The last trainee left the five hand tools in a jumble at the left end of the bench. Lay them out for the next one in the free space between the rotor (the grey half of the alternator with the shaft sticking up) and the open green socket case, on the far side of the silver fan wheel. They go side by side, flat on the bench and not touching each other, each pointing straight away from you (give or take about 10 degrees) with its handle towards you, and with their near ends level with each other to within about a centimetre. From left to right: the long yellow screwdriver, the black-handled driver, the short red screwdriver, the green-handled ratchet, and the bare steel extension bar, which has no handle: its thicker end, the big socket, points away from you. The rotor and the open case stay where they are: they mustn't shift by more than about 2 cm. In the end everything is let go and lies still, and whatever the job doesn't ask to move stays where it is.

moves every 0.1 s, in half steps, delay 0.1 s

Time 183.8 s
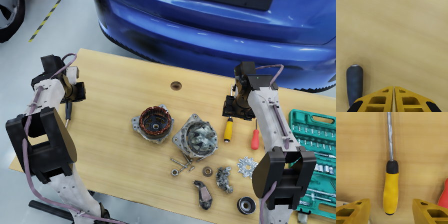C561 R562684346505598518598498480047 L412690367495590543599499513000

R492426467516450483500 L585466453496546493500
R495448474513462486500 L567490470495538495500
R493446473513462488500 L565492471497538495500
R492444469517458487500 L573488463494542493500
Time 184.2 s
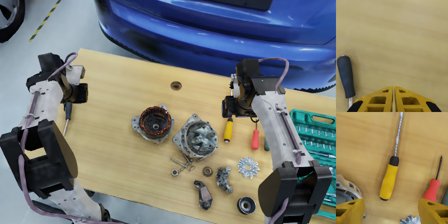C561 R560674342507596527600493499052 L421682360505590543600497496000

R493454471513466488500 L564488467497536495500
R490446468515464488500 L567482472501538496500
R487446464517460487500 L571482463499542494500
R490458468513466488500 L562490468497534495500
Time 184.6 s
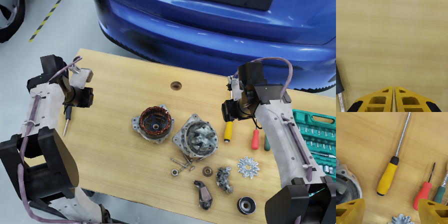C561 R558668339506593536598488514052 L429679354514591539598494480000

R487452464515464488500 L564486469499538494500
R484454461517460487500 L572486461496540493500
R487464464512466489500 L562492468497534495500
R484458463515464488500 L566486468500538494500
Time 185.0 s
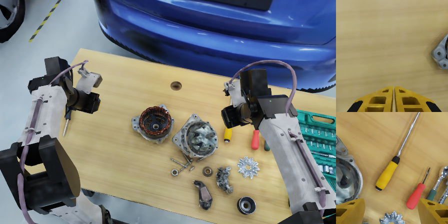C561 R556663334505589545594481528052 L437676348523591534593490465000

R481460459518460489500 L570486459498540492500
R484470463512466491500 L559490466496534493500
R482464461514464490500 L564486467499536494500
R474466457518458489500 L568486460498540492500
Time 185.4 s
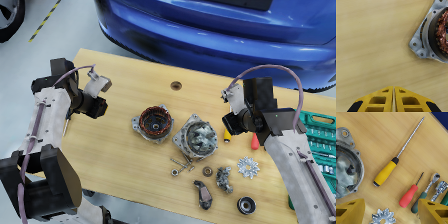C561 R555657329503585553588472539052 L445674342530591529586487451000

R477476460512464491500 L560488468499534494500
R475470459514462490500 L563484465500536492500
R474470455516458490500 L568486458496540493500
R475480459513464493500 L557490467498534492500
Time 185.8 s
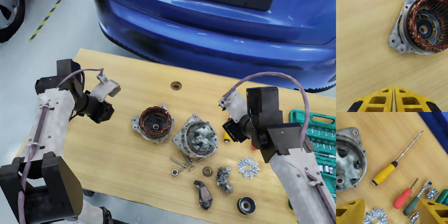C561 R553653324499580559579464550052 L453671336536591522577484438000

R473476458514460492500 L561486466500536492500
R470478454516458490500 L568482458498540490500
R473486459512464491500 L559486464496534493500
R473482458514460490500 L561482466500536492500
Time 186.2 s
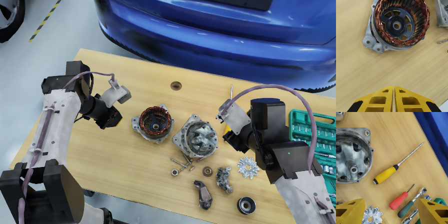C561 R550649318493576565569456558052 L461668329542590513565480426000

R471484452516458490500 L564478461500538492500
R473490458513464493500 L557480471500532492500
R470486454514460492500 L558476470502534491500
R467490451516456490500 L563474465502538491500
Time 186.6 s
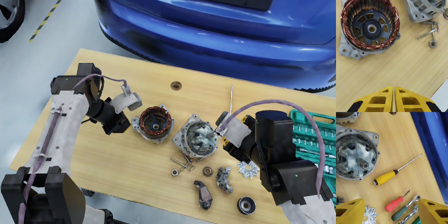C561 R548646312486571569557448564052 L469666323546589504552477418000

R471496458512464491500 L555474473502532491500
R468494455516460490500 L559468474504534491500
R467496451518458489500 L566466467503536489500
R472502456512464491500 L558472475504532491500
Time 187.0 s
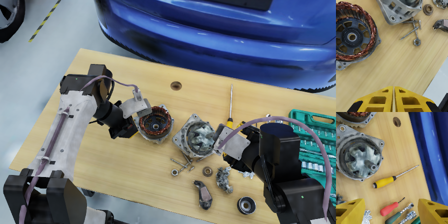C561 R545645305479566572544441567052 L477664317548587495537474411000

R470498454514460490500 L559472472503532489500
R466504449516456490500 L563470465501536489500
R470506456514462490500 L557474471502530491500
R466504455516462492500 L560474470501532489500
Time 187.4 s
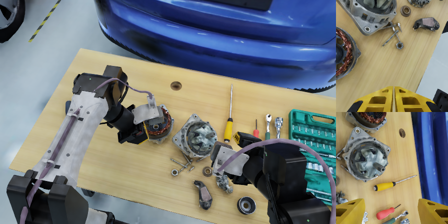C561 R541644297469561573528432568052 L486661310549586485519472406000

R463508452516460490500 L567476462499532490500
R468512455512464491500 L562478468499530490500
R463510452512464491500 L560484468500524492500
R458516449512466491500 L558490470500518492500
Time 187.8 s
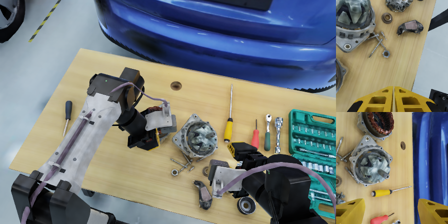C561 R538644292462557573517427566052 L493659304549584478506471404000

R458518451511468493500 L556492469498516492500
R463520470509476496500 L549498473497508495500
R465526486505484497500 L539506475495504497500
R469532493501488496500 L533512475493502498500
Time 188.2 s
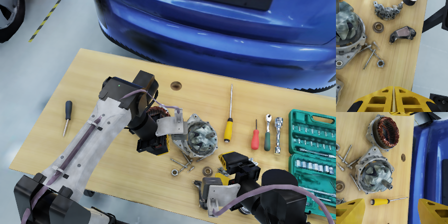C561 R532645286455554571506422563052 L500658301549584476497473404000

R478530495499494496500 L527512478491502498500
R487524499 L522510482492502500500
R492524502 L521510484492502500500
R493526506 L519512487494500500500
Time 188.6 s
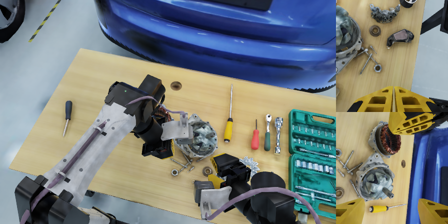C561 R528647286453553570502421561053 L504660298549584475497473404000

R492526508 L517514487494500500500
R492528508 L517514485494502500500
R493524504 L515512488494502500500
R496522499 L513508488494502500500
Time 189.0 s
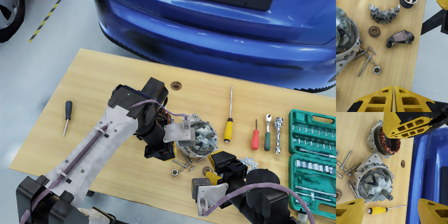C561 R527649288453553570502421561053 L505661298549583475497473404000

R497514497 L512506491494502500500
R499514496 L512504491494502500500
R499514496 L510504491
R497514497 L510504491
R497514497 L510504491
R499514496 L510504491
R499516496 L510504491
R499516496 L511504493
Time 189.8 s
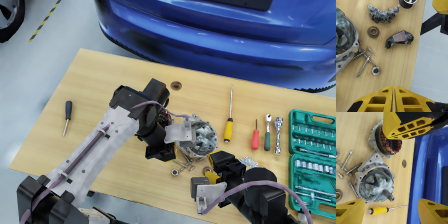C561 R527650289453554570502421562053 L505661297549583474497472404000

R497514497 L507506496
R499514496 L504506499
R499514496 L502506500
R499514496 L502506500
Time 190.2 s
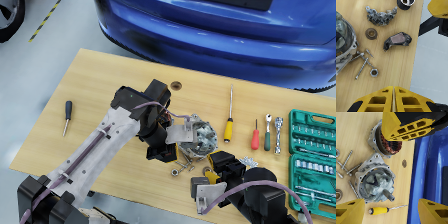C561 R527650289453554570502421562053 L506661296549583473496471404000

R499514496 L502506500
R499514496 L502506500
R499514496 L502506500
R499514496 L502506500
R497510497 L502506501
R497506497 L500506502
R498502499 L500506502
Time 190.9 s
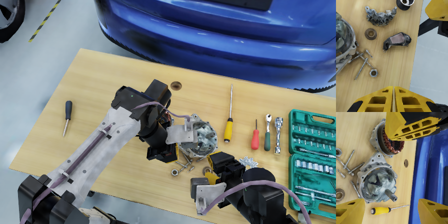C561 R527651288454555570502422562053 L506661296549583473496471404000

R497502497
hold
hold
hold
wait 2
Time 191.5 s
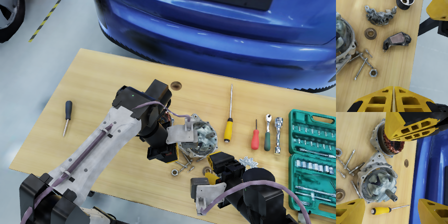C561 R527651288454555570502422563053 L506662296549583472496470405000

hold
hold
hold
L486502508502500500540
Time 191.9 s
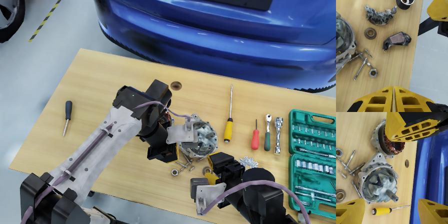C561 R527652288453555569502422563053 L506662296549583472496470405000

L473504515502498500540
L449510526502494500526
L431512536502488501500
L445510529502492501500
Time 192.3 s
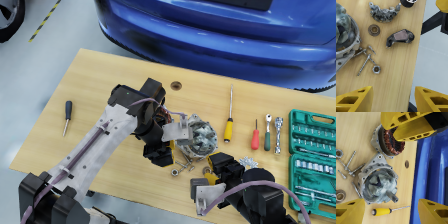C561 R527651288453555569502422563053 L502663299550583474499470405042

L443510529505488503500
L434514533505480505500
L434512532506476507500
L428510533508472508500
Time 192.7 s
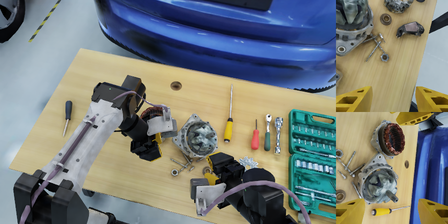C561 R527651288453555569502422563053 L493665304552583478509469405043

L423508538511466510500
L438502531513474509500
L435500529511470510500
L428502533511466512500
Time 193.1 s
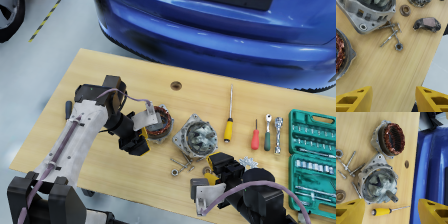C561 R527651288453555569502422563053 L484668309553584487524471408043

L437500527509470510500
L435502527509468512500
L427502531509462512500
L436500525507468511500
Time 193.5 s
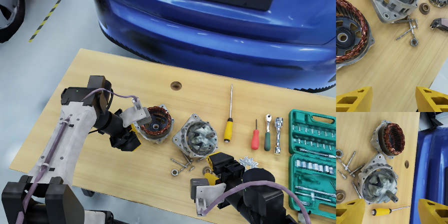C561 R527651288453555569502422563053 L475670315552585498540474412043

L432500526507466511500
L426502532507462513500
L436500525507468513500
L432502524505466513500
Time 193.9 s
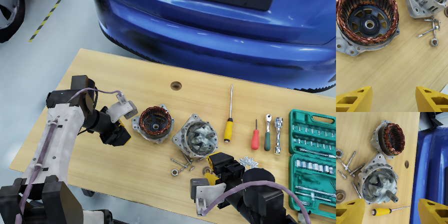C561 R527651288453555569502422563053 L465671320549587510555477420043

L425504530505462513500
L434502523505466511500
L431506522503464512500
L425510528503460512500
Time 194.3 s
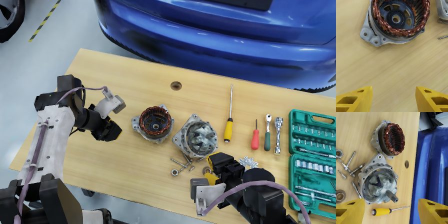C561 R527651288453555569502422563053 L456672325543588521569482430043

L433506521501466510500
L431510522499464511500
L423514530501460510500
L432512524501464510500
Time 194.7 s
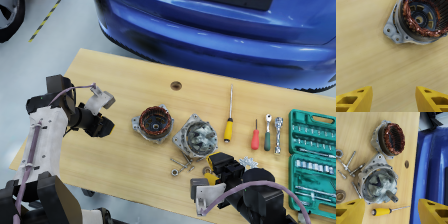C561 R527651288453555569502422563053 L448673330537588529579486441043

L427516521496462509500
L420516527499458511500
L431514522498464509500
L427512523498460509500
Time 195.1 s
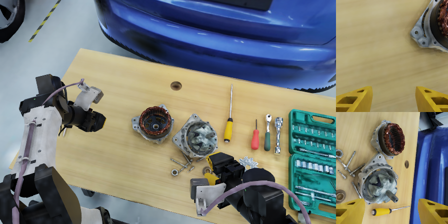C561 R527651288453555569502422563053 L438676335528588537590489458043

L419510529501456510500
L427510523499462511500
L423508522499460511500
L413504533501456512500
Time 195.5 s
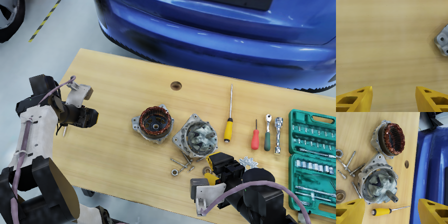C561 R527651288453555569502422563053 L431678339521589541595490471043

L422500526503462512500
L417500530503458512500
L409494538505456513500
L421494531503462512500
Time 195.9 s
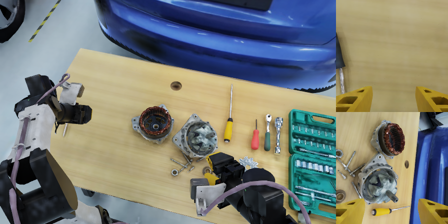C561 R527651288453555569502422563053 L422681343512589545599493487043

L417498530503460512500
L409498538505458513500
L410498536505460513500
L410508529503464514500
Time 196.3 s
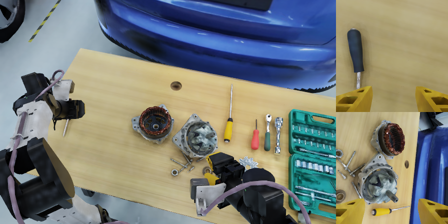C561 R527651288453555569502422563053 L413685348503588547600495503043

L416512528503470512500
L419512529503474512500
L437500518503480512500
L450500513503486512500
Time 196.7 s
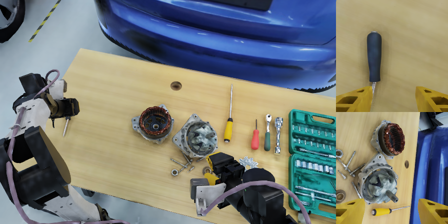C561 R527651288453555569502422563053 L405691352497589546599496515043

L456500513505488511500
L459510509502490510500
L461514502500490508500
L465512499498490509500
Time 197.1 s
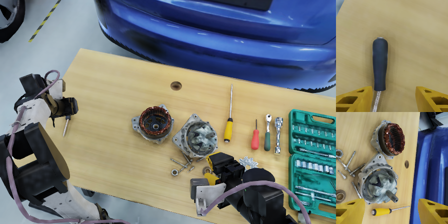C561 R527651288453555569502422563053 L403692354495587549599497516043

L470514495498490507500
L471516493498490507500
L473520491498490507500
L474522488496492507500
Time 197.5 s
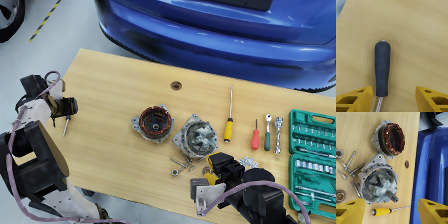C561 R527651288453555569502422563053 L402694355494586550599498516043

L474520488495492505500
L474512488495492505500
L474506488496490507500
L475504490496492507500
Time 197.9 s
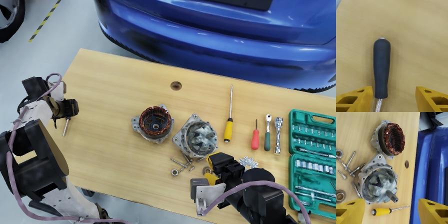C561 R527651288453555569502422563053 L402696355494587549599497517043

L475504490496492507500
L475502490498492507500
L475502490498492507500
L475502490498492507500
L475502490498492507500
L475502490498492507500
L475502490496492507500
L475502490498492507500
L473502491498492507500
L475502490496492507500
L475502490496492507500
L475500492498492507500
L475500492498492507500
L475502490498492507500
L475502490496492507500
L475502490496492507500
L475500490498492507500
L475500492498492507500
L475500492496492507500
L475502490496492507500
L475500490498492507500
L475500492498492507500
L471514491496492507500
L465528491494492508500
L462544487491494506500
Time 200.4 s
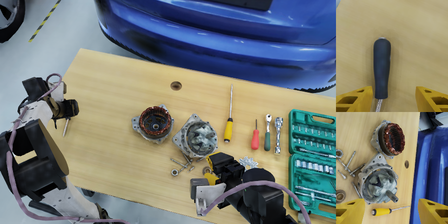C561 R527651288453555569502422563053 L402697355494587549599497517043

L461548485489494507500
L464536487492496508500
L466528488494496510500
L466524490496496509500
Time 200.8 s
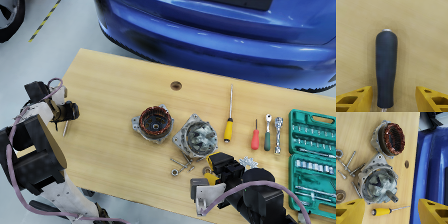C561 R527651288453555569502422563053 L400704355495588547598497517043

L468524488494496510500
L469522485494496508500
L472518487494496508500
L470518487494496510500
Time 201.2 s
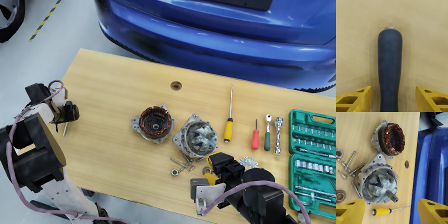C561 R527651288453555569502422563053 L399707355494589546599498517043

L470514489494496510500
L472510489496496509500
L479506489498498507500
L485506491501500506500
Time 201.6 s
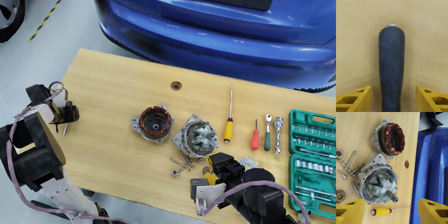C561 R527651288453555569502422563053 L399708355494589546599498516043

L485506491
L485502491
L484498494
L484496494
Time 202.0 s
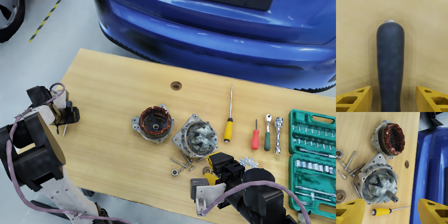C561 R527651288453555569502422563053 L399710354494588546599499515043

L484496494
L483496496
L483496496
L483496496
L483496496
L483496496
L483496496
L484496496
L487496497
L491496498
L494496500
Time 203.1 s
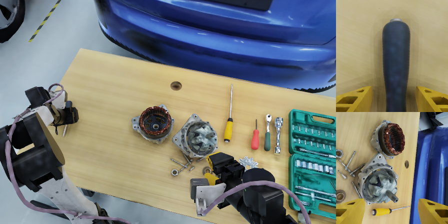C561 R527651288453555569502422563053 L398709354493588546599499515043

L494496500
L494496500
L494496500
L494496500
L494498500
L494496500
L496496499
L496496499
L496496501
L498496500
L498496500
L498496500500498502460
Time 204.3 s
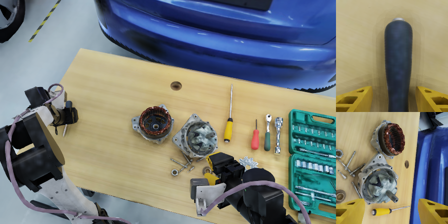C561 R527651288453555569502422563053 L397710353493588546599500516043

L498496500500498500460
L498496500500498500480
L500498500500500500479
L500498500500500500479
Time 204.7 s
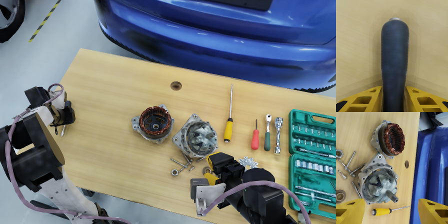C561 R527651288453555569502422563053 L397709354492588546599500516022

L500482500
L500466500
L500434500
L500402502
L520376499507508504490
L537352501514516507490
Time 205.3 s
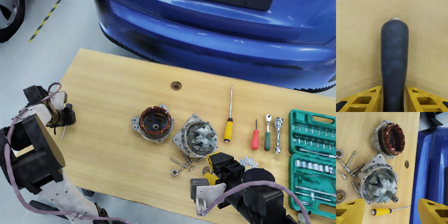C561 R527651288453555569502422563053 L400706349496592539599497516022

L555362498516526504490
L565386498515534502490
L568416501512536499490
L577432495509542496490
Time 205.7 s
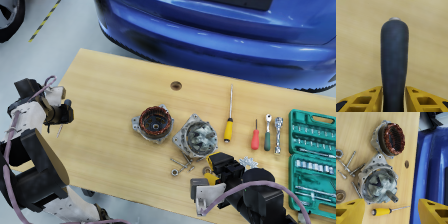C561 R527651288453555569502422563053 L405691344499592540600498507022

L584438489509544494490
L573442494511540495490
L578444490511542495490
L588450479508544492490
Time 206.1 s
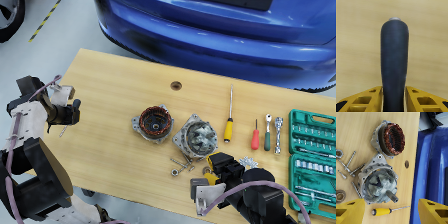C561 R527651288453555569502422563053 L414685341509592539599495489022

L580458481508538492490
L584456480508540492490
L588456473506542490490
L581460477506538490490
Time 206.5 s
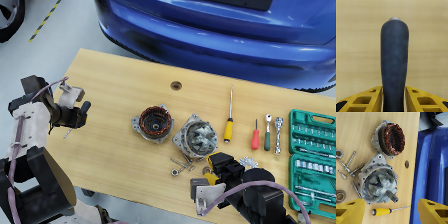C561 R527651288453555569502422563053 L426681335520592533595491470022

L581458479508540490490
L588458473508542490490
L579460478508538490490
L581456477510538489490
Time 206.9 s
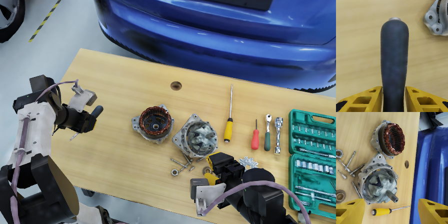C561 R527651288453555569502422563053 L436677331528592528588487453022

L585458470505540488490
L578460476507536488490
L581456477510538489490
L584452472509540487490
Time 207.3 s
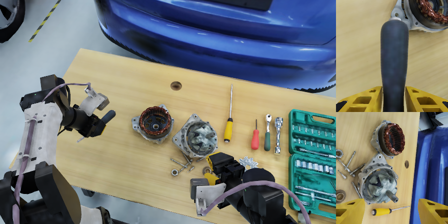C561 R527651288453555569502422563053 L445675326536591520578483440022

L576456476507536488490
L577452478509536487490
L583448477511538487490
L574446483512534489490
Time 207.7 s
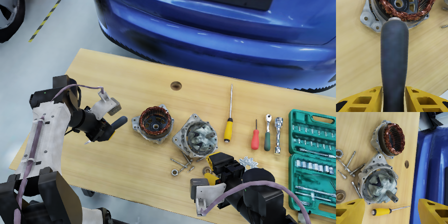C561 R527651288453555569502422563053 L454673321541590511567478429022

L576442482513536486490
L581442479511538485490
L576448481511534485490
L577446478511534485490
